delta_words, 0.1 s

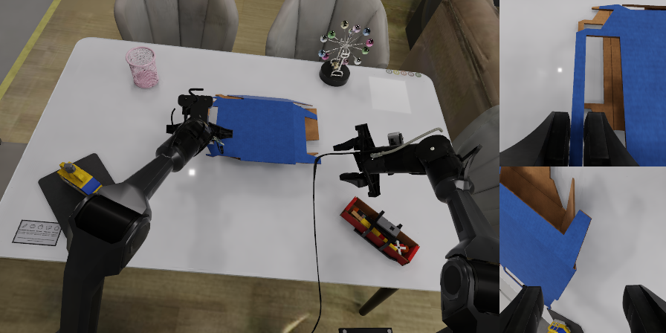R 278 652 409, -53 76 38, 28 58 -77, 55. L -62 725 538, 2 75 66, 100 0 -3, 9. Camera 814, 8 86 51, 100 -9 0

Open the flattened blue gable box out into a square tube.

R right 0 close 12 L tipaway 0 close 6
